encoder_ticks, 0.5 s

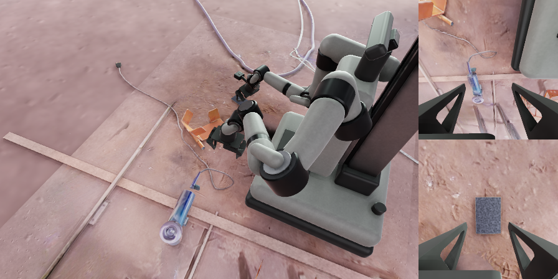R joints 5 6 21 -92 6 64 -1, 444 -371 46, 38 -15 -91, -37 -93 0, 80. L joints -55 73 -74 -141 -6 58 -57, 316 176 285, 3 0 -100, -100 1 -3, 89. Camera 100 756 1145, 27 -55 -79, -90 -44 0
2105,2119,2289,996,2112,2773,2032,80,1428,2873,1211,446,1979,2707,1402,89

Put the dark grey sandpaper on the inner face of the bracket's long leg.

2088,2119,2289,1040,2107,2738,2027,79,1426,2867,1212,447,1979,2712,1399,89
